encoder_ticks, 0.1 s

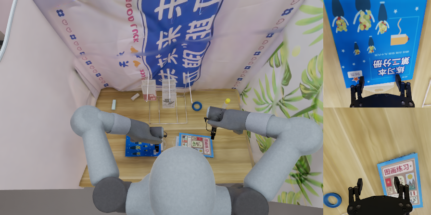R joints 109 35 -137 -103 -114 -60 -27, 359 -236 119, -5 -20 -98, -97 26 0, 71. L joints -90 24 131 -107 101 -50 -2, 290 101 33, 1 -2 -100, 100 8 0, 71. Camera 35 54 1211, 39 2 -92, 5 -100 -1
3287,2446,489,874,746,1366,1741,71,1019,2325,3534,826,3201,1476,2026,71

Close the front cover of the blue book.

3287,2446,489,874,746,1366,1741,71,1006,2330,3530,815,3197,1469,2032,71
